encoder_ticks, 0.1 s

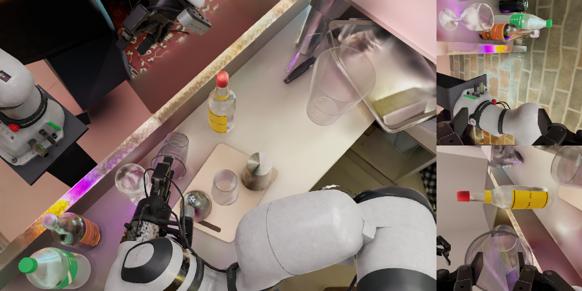R joints -7 35 113 -153 -102 90 -137, 106 6 263, 80 44 -40, -35 -20 -92, 48. L joints 7 8 -38 -106 -19 56 58, 235 225 379, -86 14 -48, -49 -2 87, 89. Camera -26 -257 1213, 25 21 -95, 64 -77 0
1971,2445,3334,305,889,3068,495,48,2124,2144,1617,845,1830,2684,2705,89

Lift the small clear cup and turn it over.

1960,2400,3289,308,788,3071,552,48,2133,2125,1618,833,1804,2707,2769,89
